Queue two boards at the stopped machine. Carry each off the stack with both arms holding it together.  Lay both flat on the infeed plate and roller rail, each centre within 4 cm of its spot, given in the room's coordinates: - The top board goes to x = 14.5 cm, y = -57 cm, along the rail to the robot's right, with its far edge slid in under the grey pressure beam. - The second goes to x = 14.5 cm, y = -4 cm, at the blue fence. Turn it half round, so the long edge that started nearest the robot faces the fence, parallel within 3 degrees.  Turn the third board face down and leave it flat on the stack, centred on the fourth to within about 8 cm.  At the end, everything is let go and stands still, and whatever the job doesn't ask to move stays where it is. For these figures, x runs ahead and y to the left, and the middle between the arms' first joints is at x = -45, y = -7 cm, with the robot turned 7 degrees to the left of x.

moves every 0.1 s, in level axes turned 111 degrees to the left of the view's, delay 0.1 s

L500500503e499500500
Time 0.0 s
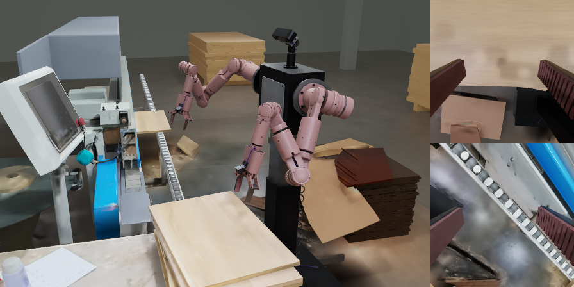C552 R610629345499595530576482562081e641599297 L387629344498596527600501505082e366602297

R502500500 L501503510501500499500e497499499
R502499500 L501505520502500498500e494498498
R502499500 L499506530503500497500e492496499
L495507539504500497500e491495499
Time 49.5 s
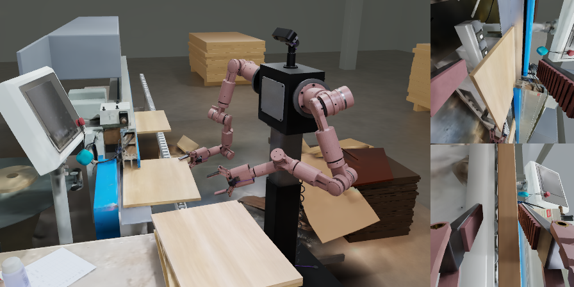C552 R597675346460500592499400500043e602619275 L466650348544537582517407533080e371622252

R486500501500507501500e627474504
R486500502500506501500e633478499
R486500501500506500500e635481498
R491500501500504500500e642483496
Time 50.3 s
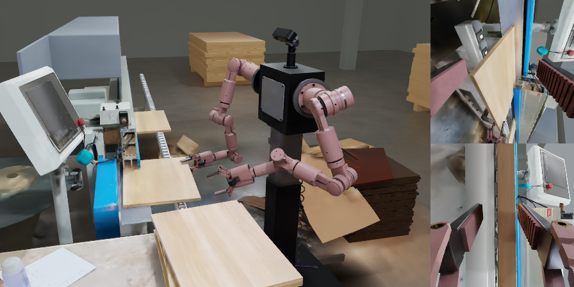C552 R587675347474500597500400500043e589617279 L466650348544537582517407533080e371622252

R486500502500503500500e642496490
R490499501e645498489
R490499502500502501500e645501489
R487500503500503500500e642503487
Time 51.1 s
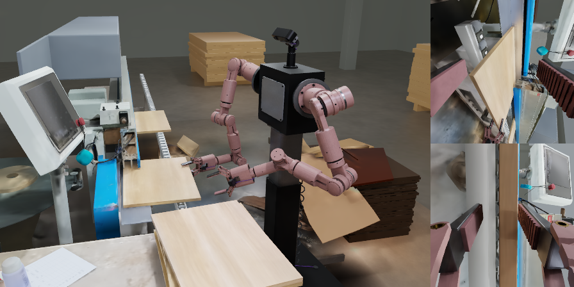C552 R577675349482501598499400501043e581614280 L466650348544537582517407533080e371622252

R491500502500502500500e637514484
R488500502500503499500e633516483
R486500502e629518482
R486500502500502501500e626520482
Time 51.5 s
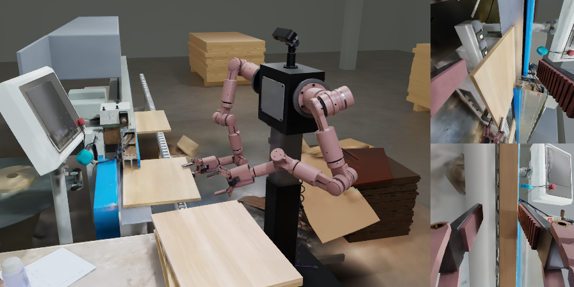C552 R572675350485501599499400501043e578613280 L466650348544537582517407533080e371622252

R486499502500503501500e622522481
R490499502e623523482
R490500502500502500500e620525482
R488500502500503500500e614526480
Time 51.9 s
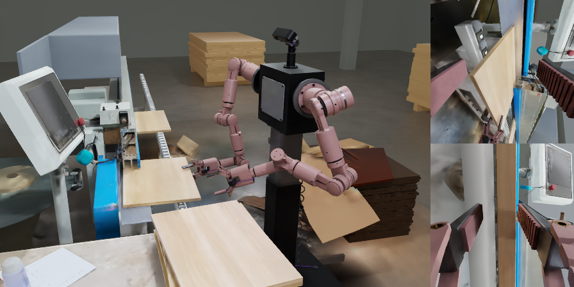C552 R567675351488501599500400501043e574612279 L466650348544537582517407533080e371622252

R486500502e608526480
R486500502500502500500e604527480
R486500502500503500500e597527480
R490500501e597528482
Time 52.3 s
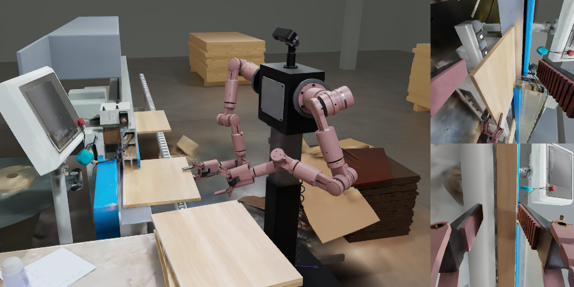C552 R561675352492501600500400501043e572612277 L466650348544537582517407533080e371622252

R490499501500502500500e591527483
R488500502500503500500e582526482
R486500502500503500500e572525481
R486500501500503500500e561522482
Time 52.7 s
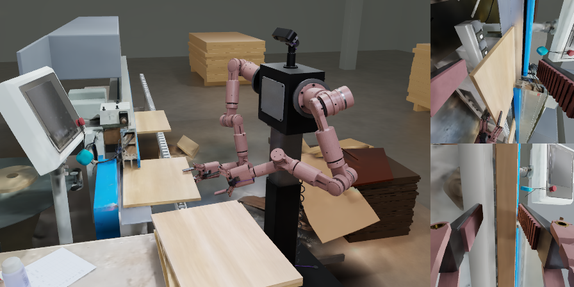C552 R556675353495501600500400501043e569612273 L466650348544537582517407533080e371622252

R487500502e545517482
R491500501500502500500e541514487
R493498500501500501460e540512498
R492499500500499501460e537510506
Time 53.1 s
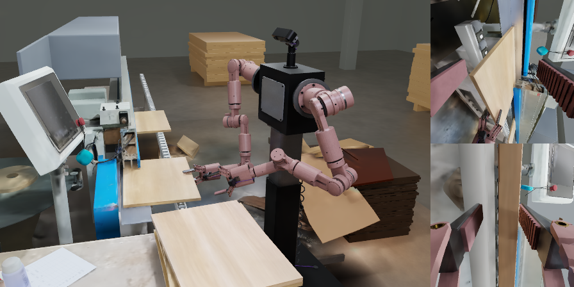C552 R554675353500501600499400501038e569613265 L466650348544537582517407533080e371622252

R491502499499498501468e530508511
R493502501499498501486e526507513
R495500502500498500485e523507512
R497499502501499500485e522508509
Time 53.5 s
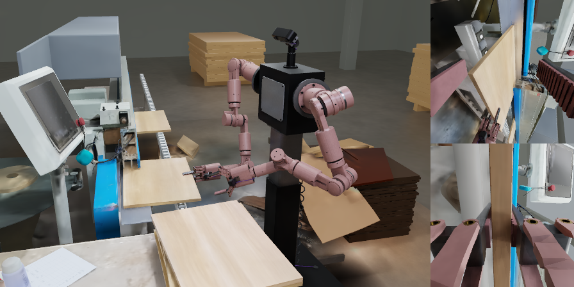C552 R552674354499500600500400500015e572613264 L466650348544537582517407533080e371622252

R505500499e530511510
R509499499e538513511
R514500499501500500490e544514512
R516503497e563520518
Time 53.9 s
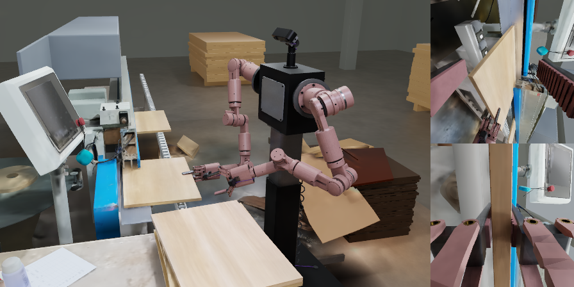C552 R554674354498499600500400499015e571613264 L466650348544537582517407533080e371622252

R519502498e568521520
R517501498501501500490e574521520
R518502498e583524517
R513500498e586523520
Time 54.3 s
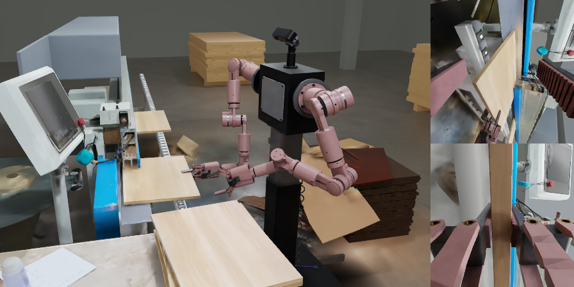C552 R560674353499498600500400498015e571613266 L466650348544537582517407533080e371622252

R515501498e592522521
R520502499e601523516
R521502499e607524509
R520502499e609524497
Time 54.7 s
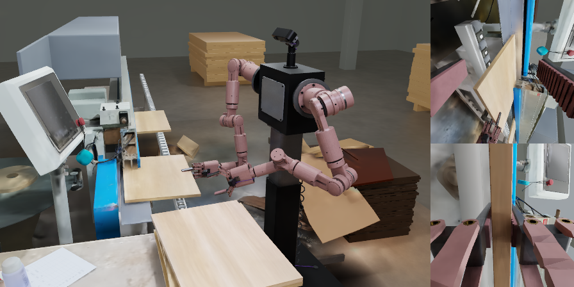C552 R565674352498497600500400497015e572614272 L466650348544537582517407533080e371622252

R516501499e611523491
R513501499e613523488
R514500499e616522487
R514500499e619522486
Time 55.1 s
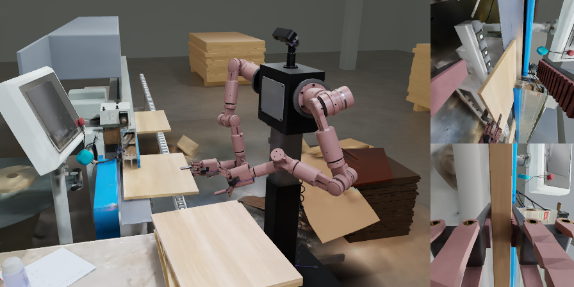C552 R572674351498497600500400497015e575614276 L466650348544537582517407533080e371622252

R515500499e622522483
R514501499e625521482
R514501498e627521480
R514500498e629519480
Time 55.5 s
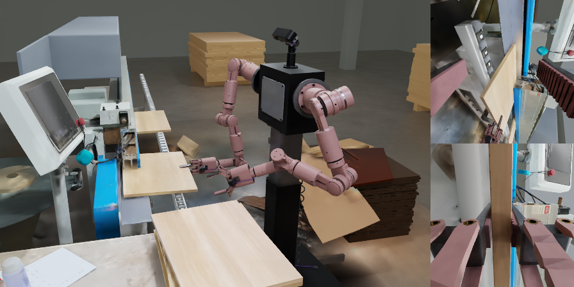C552 R578674351498497600500400497015e578614278 L466650348544537582517407533080e371622252

R514500499e631518479
R514500499e633517477
R514500499e635516476
R514500499e636515476
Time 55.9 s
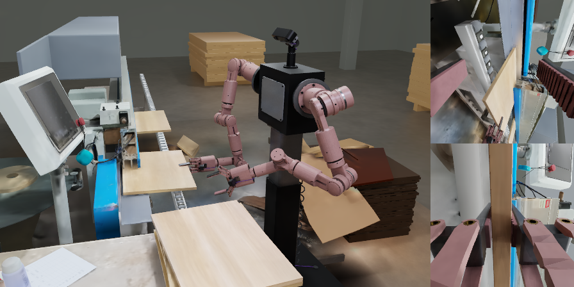C552 R584674350499497600500400497015e580615279 L466650348544537582517407533080e371622252

R514500499e638514474
R514500499e639513473
R515501498e641512473
R514500498e641510472
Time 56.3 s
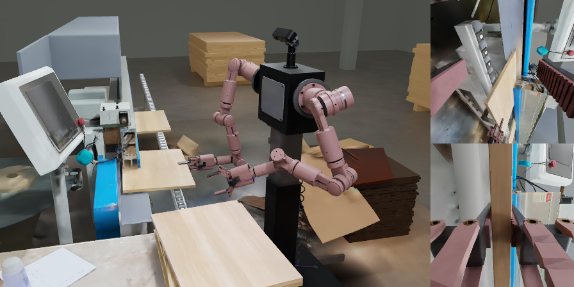C552 R589674350499497600500400497015e583615280 L466650348544537582517407533080e371622252

R514500499e642509472
R514500499e643507471
R514500499e644506470
R515500499e644505470
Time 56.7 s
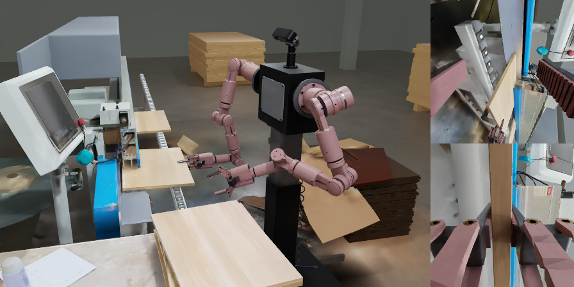C552 R595674349499497600500400497015e586616280 L466650348544537582517407533080e371622252

R514500498e645503469
R514500498e645501468
R514500499e645500468
R514500499e645498468
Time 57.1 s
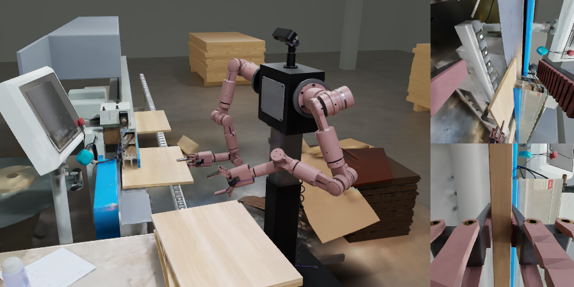C552 R601674349499497600500400497015e589617281 L466650348544537582517407533080e371622252

R514500498e645497467
R515500498e645495467
R515500498e645494467
R515500498e644492467
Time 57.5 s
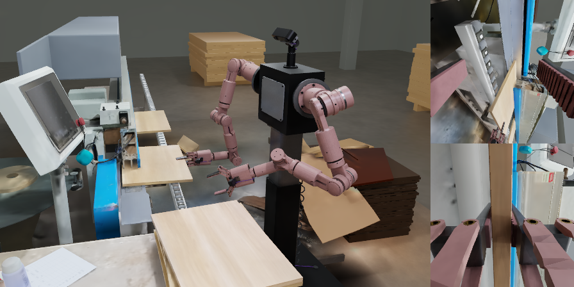C552 R607674348499497600500400497015e593617280 L466650348544537582517407533080e371622252

R515500499e644490467
R513501499e643489467
R513501498e642488466
R514500498e642486467
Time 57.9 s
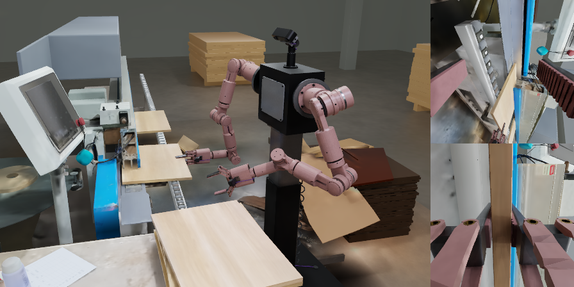C552 R613674347499497600500400497015e596618280 L466650348544537582517407533080e371622252

R515500498e641484467
R515501499e640483466
R515500499e639482467
R514500498e637480467
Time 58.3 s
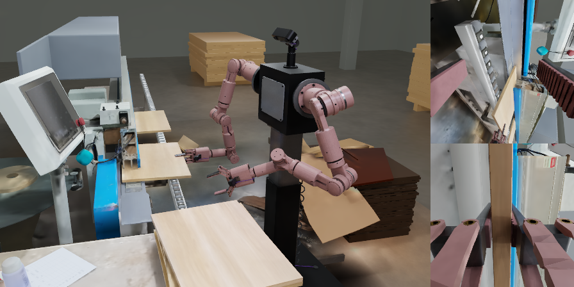C552 R619674347499497600500400497015e600619279 L466650348544537582517407533080e371622252

R514500498e635479467
R513500498e634478468
R514501499e632476468
R515501499e631475468
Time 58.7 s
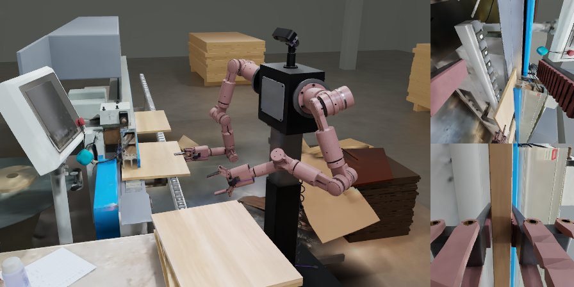C552 R625674346499497600500400497015e603620278 L466650348544537582517407533080e371622252

R515500498e629474469
R514500498e626473470
R513500498e624472470
R512501498e621471470
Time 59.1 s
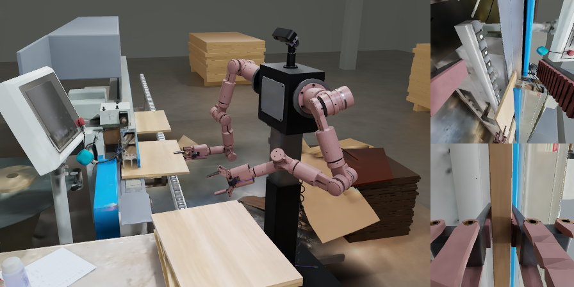C552 R631674345499497600500400497015e607620276 L466650348544537582517407533080e371622252

R509501499e618471472
R507500499e616470473
R508500499e615470474
R509501499e614469474
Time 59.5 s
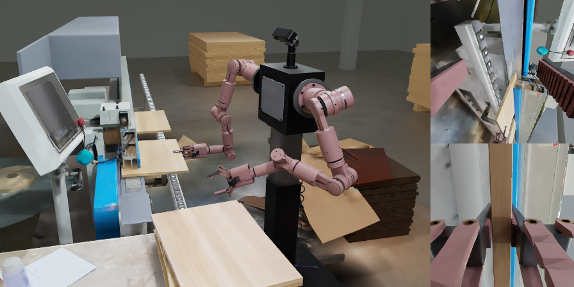C552 R634674345499497600500400497015e609621274 L466650348544537582517407533080e371622252

R508501499e612469474
R507500499e609468476
R507500499e608468477
R506500499e606468477
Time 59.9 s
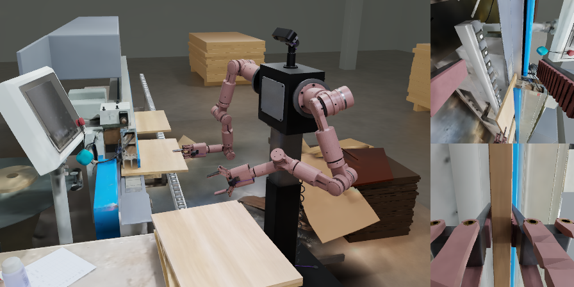C552 R638674345499497600500400497015e611621273 L466650348544537582517407533080e371622252

R505501499e604468478
R505500500e603468478
R504500500e602468479
R504500499e601468479
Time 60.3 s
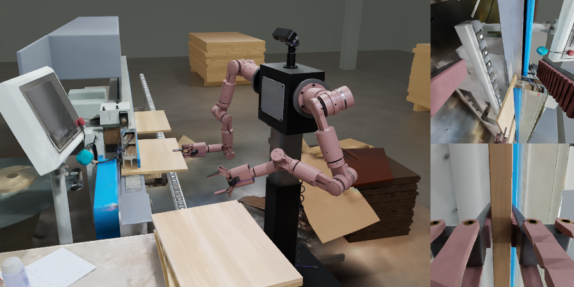C552 R640674345499497600500400497015e613621272 L466650348544537582517407533080e371622252

R504501499e600468480
R503500500e599468480
R503500499e598467481
R503500500e597467481
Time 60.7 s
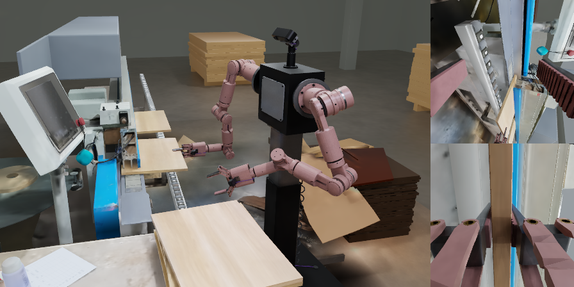C552 R641674344499497600500400497015e614621271 L466650348544537582517407533080e371622252

R503501500e596468481
R502501499e596468481
R502500499e595467482
R502500500e594467483
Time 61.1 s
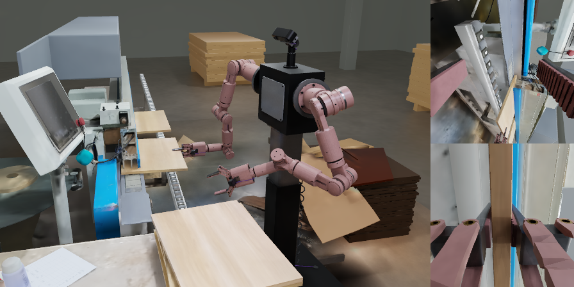C552 R642674344499497600500400497015e615621270 L466650348544537582517407533080e371622252

R503500500e594467482
R503500499e593468482
R503501499e592468482
R503501500e592468483
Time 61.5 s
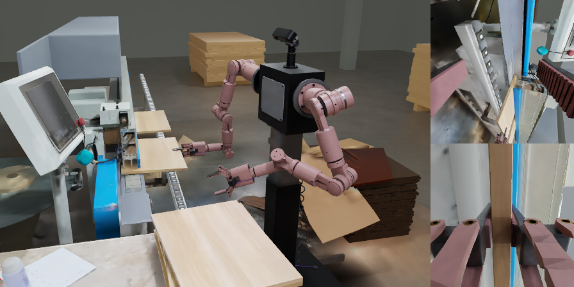C552 R643674344499497600500400497015e615621270 L466650348544537582517407533080e371622252

Re591467484
Re590467485
Re589467485
Re589467485
Re589467485
L500497504502500500500e499499503
L501489514506501500500e498499509
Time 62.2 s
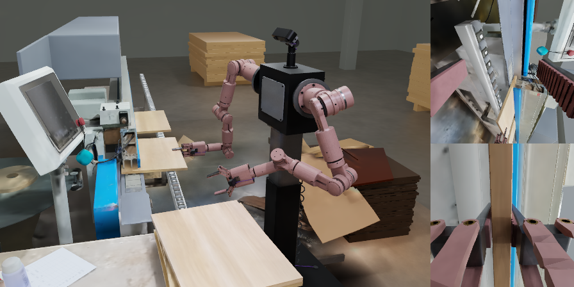C552 R644674344499497600500400497015e616621270 L466650349544536582517407532080e371622253

L503477526512503500500e497498517
L506465536517505501500e496496524
L509454542522507502500e495494532
L513447543525510503500e494491538
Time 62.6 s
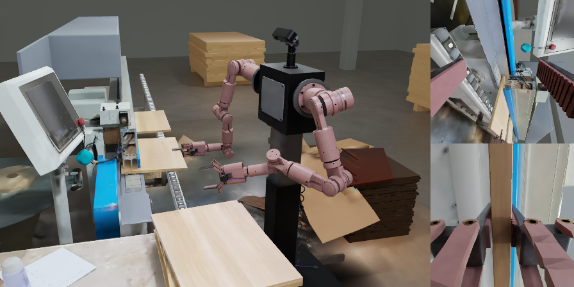C552 R644674344499497600500400497015e616621270 L469638360549520585519402512080e370621261

L517444541526513505500e494488542
L518445539527514508500e494484545
L518450535526515512500e494479547
L515460533523515516500e494475545
